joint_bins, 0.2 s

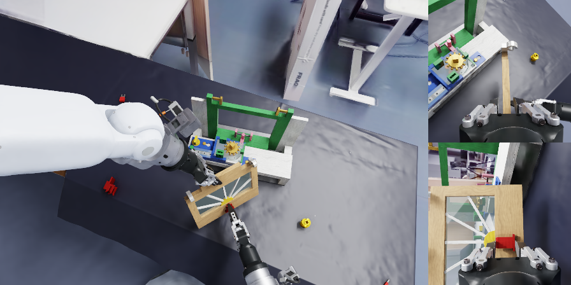R joints -5 29 -90 127 151 42 -27, 375 -38 96, 77 58 -29, -19 -22 -96, 34. L joints -89 -71 129 -116 -146 22 13, 410 16 234, 14 -48 -87, -64 -71 29, 26. Camera 198 -45 898, 42 14 -90, 31 -95 0

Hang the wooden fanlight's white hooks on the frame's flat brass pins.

128 128 128 128 128 128 128 60 128 128 128 128 128 128 128 64
